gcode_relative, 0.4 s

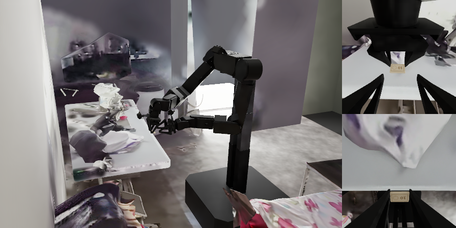R 525 -3 72, 20 -1 -98, -2 -100 1, 36. L 472 -9 71, 99 -2 -14, -2 -100 1, 65. Camera 972 1636 798, -31 -89 -34, -94 33 0

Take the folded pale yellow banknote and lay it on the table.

T1 G91 G1 X-0.3 Y3.5 Z0.9 A0.0 B0.0 C0.0 S25.3
T2 G91 G1 X0.0 Y-0.3 Z0.7 A0.0 B0.0 C0.0 S64.0
